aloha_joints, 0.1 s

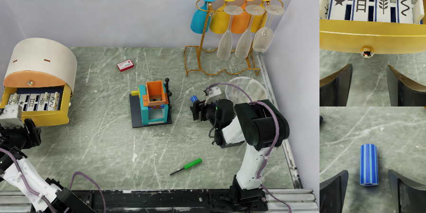R joints 10 109 24 65 -11 -3, 392 -204 29, 88 36 -32, 37 -93 -2, 60. L joints 53 43 25 -20 43 26, 222 420 142, 90 4 -43, 6 -100 4, 51. Camera -180 3 960, 52 -4 -85, -2 -100 3
[0.923, 0.750, 0.444, -0.348, 0.756, 0.448, 0.59, 0.179, 1.904, 0.422, 1.141, -0.199, -0.052, 0.69]

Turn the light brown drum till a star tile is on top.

[0.909, 0.783, 0.649, -0.680, 0.728, 0.560, 0.60, 0.170, 1.662, 0.396, 0.892, -0.208, -0.057, 0.69]
